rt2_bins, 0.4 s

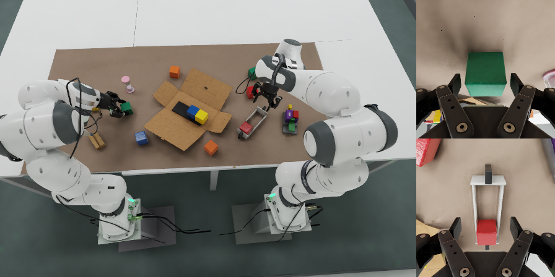R 407 -304 110, -18 17 -97, -69 -72 0, 74. L 473 379 34, 18 -59 -79, 96 30 0, 74. Camera -234 -6 1111, 43 -3 -90, -5 -100 1

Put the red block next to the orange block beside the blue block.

0 83 169 125 181 181 138 40 128 128 128 128 128 128 41
